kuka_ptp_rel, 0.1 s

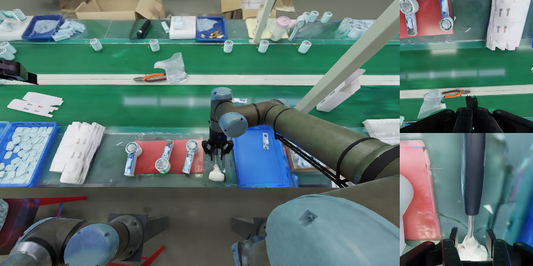R joints 103 -75 116 -103 -85 -170, 325 -69 47, -47 -2 -88, 4 -100 0, 42. L joints 86 -121 103 -101 -89 -1, 379 417 475, 49 -1 -87, 4 100 1, 1. Camera 108 4 760, 43 1 -90, 3 -100 0

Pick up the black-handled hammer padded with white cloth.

R: PTP_REL {A1 0.05, A2 0.17, A3 0.06, A4 -0.23, A5 0.00, A6 -0.01}
R: GRIP(42.3)
L: GRIP(0.3)
